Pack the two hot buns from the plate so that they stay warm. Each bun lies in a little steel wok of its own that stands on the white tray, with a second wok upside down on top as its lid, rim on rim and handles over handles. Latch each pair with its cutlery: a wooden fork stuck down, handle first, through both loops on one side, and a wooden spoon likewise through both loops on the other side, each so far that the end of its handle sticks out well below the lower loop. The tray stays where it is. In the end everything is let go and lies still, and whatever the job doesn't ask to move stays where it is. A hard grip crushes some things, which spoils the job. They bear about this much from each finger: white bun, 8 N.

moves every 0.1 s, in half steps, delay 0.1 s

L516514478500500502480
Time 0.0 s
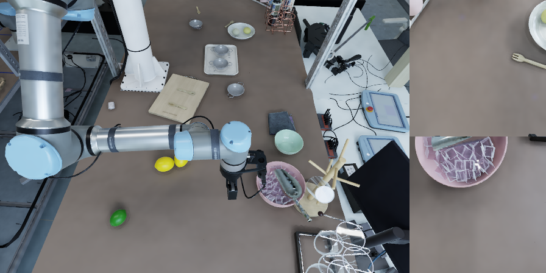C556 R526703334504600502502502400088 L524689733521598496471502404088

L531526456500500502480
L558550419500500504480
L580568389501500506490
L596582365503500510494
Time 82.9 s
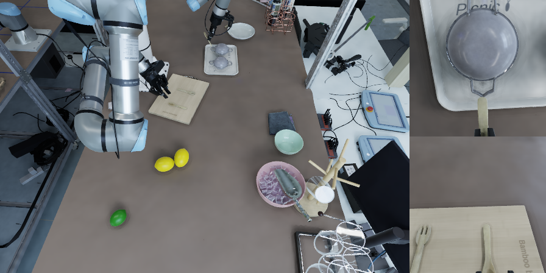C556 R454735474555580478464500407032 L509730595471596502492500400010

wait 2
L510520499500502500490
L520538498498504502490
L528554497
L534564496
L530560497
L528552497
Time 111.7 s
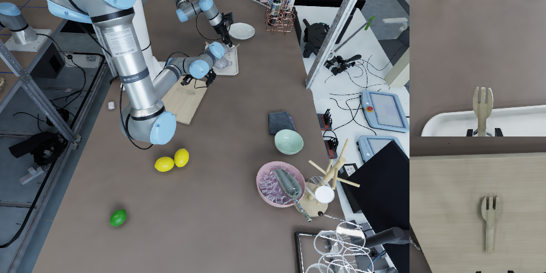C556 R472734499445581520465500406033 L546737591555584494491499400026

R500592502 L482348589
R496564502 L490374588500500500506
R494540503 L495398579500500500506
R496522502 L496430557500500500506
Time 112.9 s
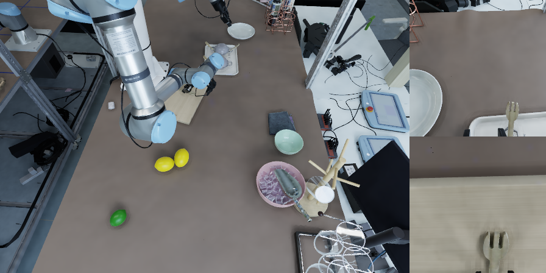C556 R473749499445581520466500406033 L543711607555584494491499400032

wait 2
R502500500500500500490
R502502500500500500490
R502504500500500500490
R502506500
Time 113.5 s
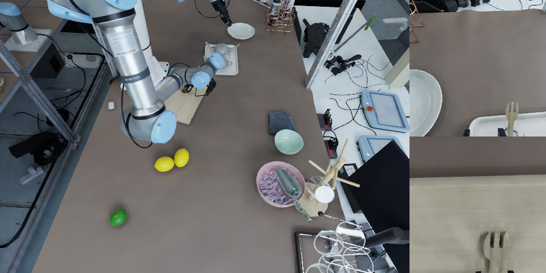C556 R473748499445581520466500406033 L543711606555584494491499400032

R500508500
R500508500
R500508500
R500508500
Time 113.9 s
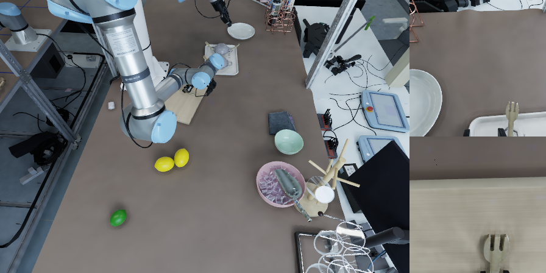C556 R473749499445581520466500406022 L543711606555584494491499400032

R498508500
R498508500
R498508500
R500508500
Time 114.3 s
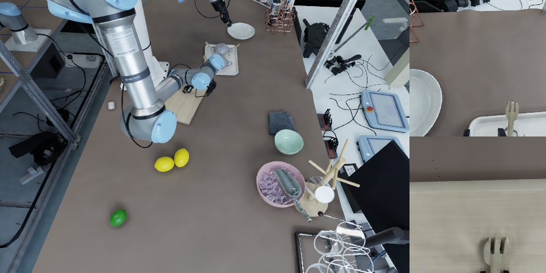C556 R473750499445581520466500406022 L543711606555584494491499400032

R500500500
hold
R500498498
R500496498
R500494498
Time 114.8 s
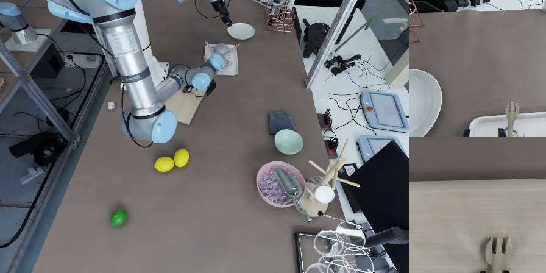C556 R473750500445581521466500406023 L543711606555584494491499400032

R500494498
R500496498500500500478
R502498498500500500478
R502498498500500500478
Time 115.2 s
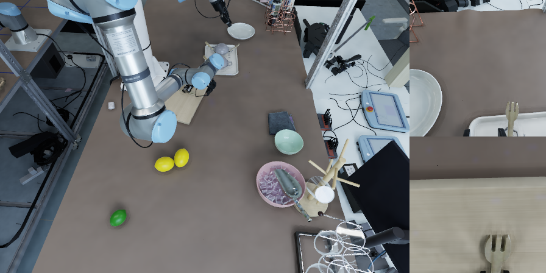C556 R473749500445581520466500406023 L543711606555584494491499400032

hold
R502500498500500500486
R500500500500500500486
R500500500500500500486
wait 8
R502472502
R504444504
R534418531499496494490
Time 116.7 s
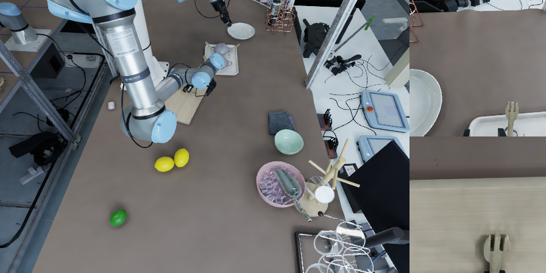C556 R473749499445581520466500406014 L542711606555584494491499400032

R565400557499494490490
R598402590498490484490
R623410611498486478490
R641424625497484474490
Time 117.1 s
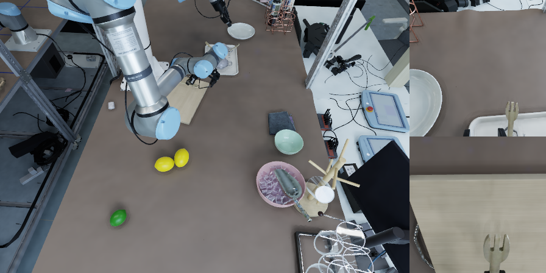C556 R478740504447582519467501406014 L543711606555584494491499400032

R649436632497482472490
R654442638495480470490
R656446640495478468490
R658448642493476469490
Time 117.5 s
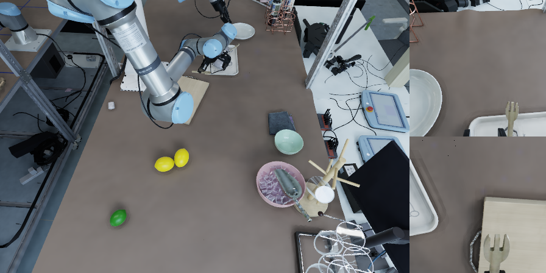C556 R497730521456589514475503403014 L543711606555584494491499400032

R658448642493476469490
R658448642493478471490
R658450642493478473490
R647456633493482477490
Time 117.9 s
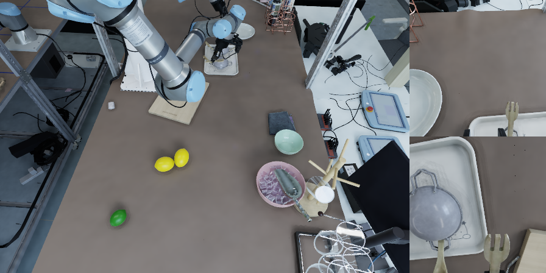C556 R516724538467594508485503401014 L543711606555584494491499400032

R638464624494484481490
R607486597494488487490
R581506574497492490490
R551512547497496494490
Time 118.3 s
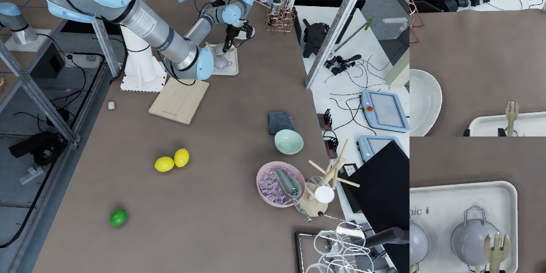C556 R532721553474597503492501400014 L543711606555584494491499400032

R531512527
R518508514
R509504507
R504500504
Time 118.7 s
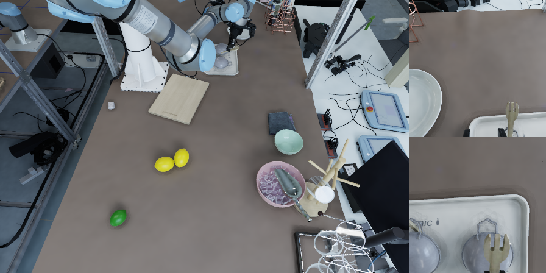C556 R537722557476597502493500400014 L543711606555584494491499400032

hold
hold
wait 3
R512510499498500482490
R526520497496500464490
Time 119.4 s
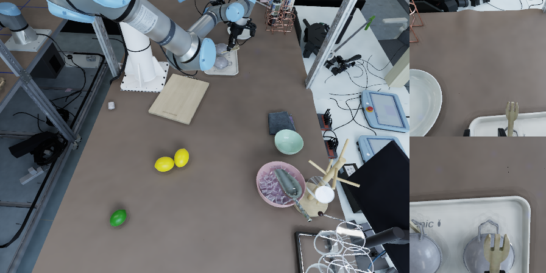C556 R537722558476597502493500400014 L543711606555584494491499400032

R538534494493502438490
R542544495491502418490
R546544495492502408490
R546540497491502404490
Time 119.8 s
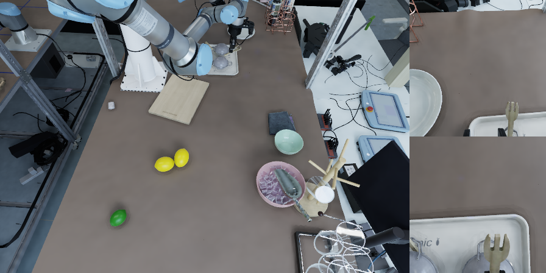C556 R542725557498600499493499400014 L543711606555584494491499400032

R542534497493502416490
R538530498494502428490
R524522499497502452490
R514516498499502470490
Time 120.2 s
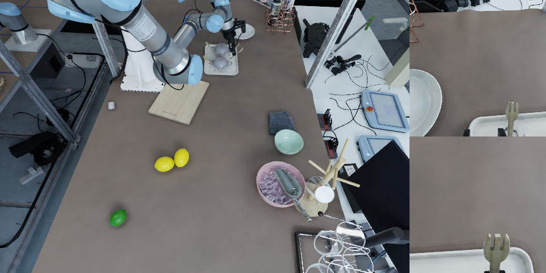C556 R548729556534594496492498400014 L543711606555584494491499400032

R494530501500502484490
R480546500499500492490
R470558501
R464568500
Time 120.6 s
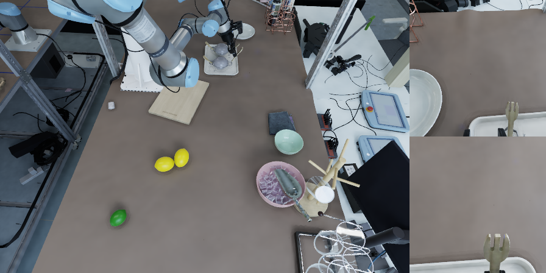C556 R549731557543590495491499400014 L543711606555584494491499400032

R466564500
R470556499
R478542500
R484530500
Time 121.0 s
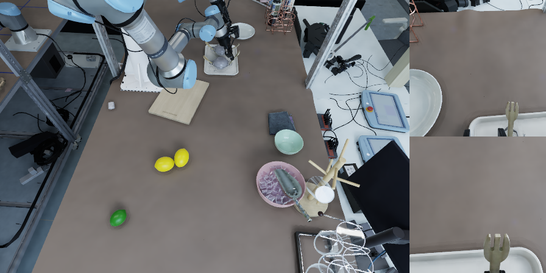C556 R546738557544590495491499400014 L543711606555584494491499400032

R488520499
R492514499
R494512499
R494510499
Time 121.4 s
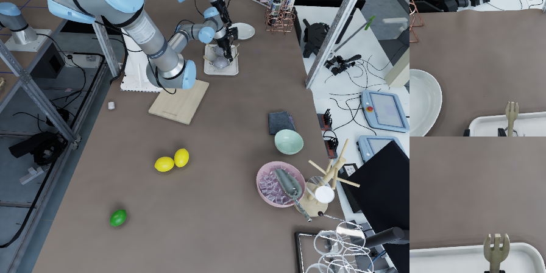C556 R544740557544590495491499400014 L543711606555584494491499400032

R496506498
R498502498
hold
hold
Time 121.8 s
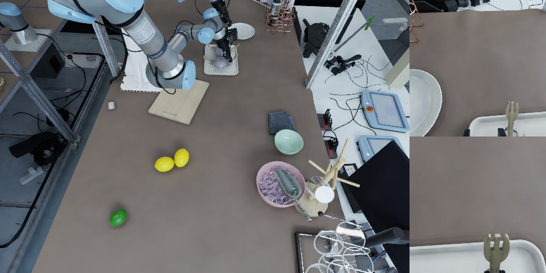C556 R543742557543590495491498400014 L543711606555584494491499400032

hold
hold
R502498500502500500514
R502498500502500500513
R502498500500500500513
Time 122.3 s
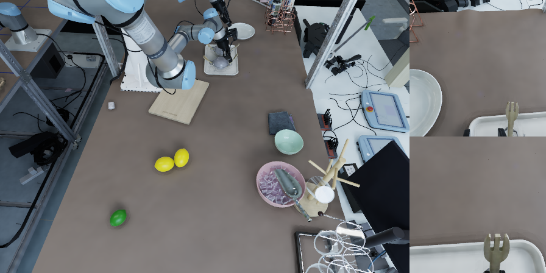C556 R543742557543590495491498400014 L543711606555584494491499400032

R502498500500500500513
R502498500500500500511
hold
hold
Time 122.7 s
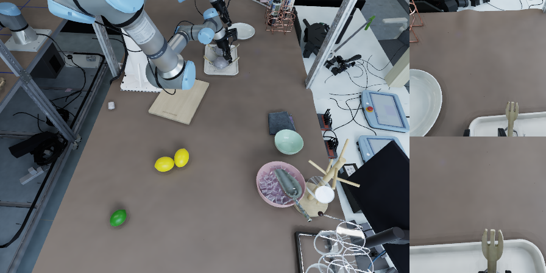C556 R543742557543590495492499400027 L543711606555584494491499400032

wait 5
R494474501
R488446501
R480420464
R471404423
R472418372
